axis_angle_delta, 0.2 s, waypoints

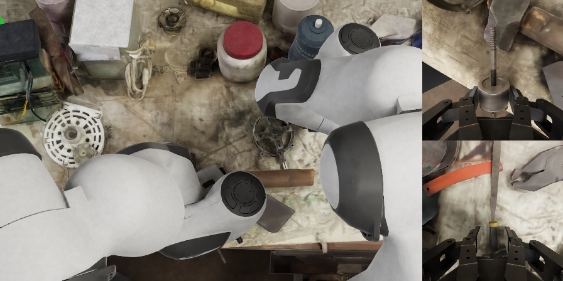R 417 -168 29, -4 13 -99, -94 -34 -1, 34. L 156 5 34, -4 15 -99, 58 -80 -14, 41. Camera -23 -10 1244, 29 2 -96, 7 -100 0

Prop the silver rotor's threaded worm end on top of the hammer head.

right position: 0.1 0.0 -0.3; rotation: -0.36 0.90 0.23 0.5; gripper: 2.3
left position: -0.1 -0.7 -0.6; rotation: -0.45 0.32 0.83 2.4; gripper: 0.7
